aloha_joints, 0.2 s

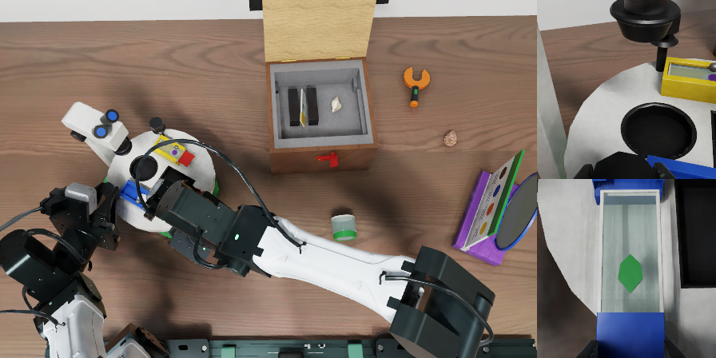R joints 65 107 79 -25 3 4, 226 185 143, 32 52 -79, 85 -52 1, 25. L joints 42 61 13 20 56 24, 277 318 164, 93 -26 -26, -27 -96 0, 25. Camera 19 23 914, 35 2 -94, 0 -100 -2
[0.729, 1.065, 0.230, 0.347, 0.971, 0.422, 0.27, 1.129, 1.867, 1.385, -0.436, 0.057, 0.063, 0.27]

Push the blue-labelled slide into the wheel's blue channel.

[0.729, 1.065, 0.230, 0.347, 0.971, 0.422, 0.23, 1.127, 1.848, 1.420, -0.467, 0.060, 0.058, 0.00]
